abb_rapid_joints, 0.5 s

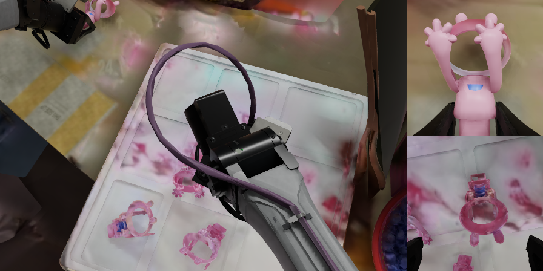R joints 50 124 111 -64 17 50, 342 4 139, 36 -2 -93, -3 -100 1, 89. L joints 21 140 103 -19 20 27, 569 483 25, 62 -13 -78, -21 -98 0, 33. Camera 73 -49 814, 41 20 -89, 44 -90 0
T_ROB_R: MoveAbsJ [50.3,124.4,111.3,-63.8,17.0,49.8], vmax, fine, tool0;
T_ROB_R: g_MoveTo 88.8;
T_ROB_L: MoveAbsJ [20.6,140.2,103.2,-18.5,20.2,26.6], vmax, fine, tool0;
T_ROB_L: g_MoveTo 33.0;

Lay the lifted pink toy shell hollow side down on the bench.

T_ROB_R: MoveAbsJ [50.0,124.9,110.6,-65.8,18.8,49.1], vmax, fine, tool0;
T_ROB_R: g_MoveTo 88.9;
T_ROB_L: MoveAbsJ [21.1,141.5,103.5,-17.9,20.3,26.4], vmax, fine, tool0;
T_ROB_L: g_MoveTo 20.4;
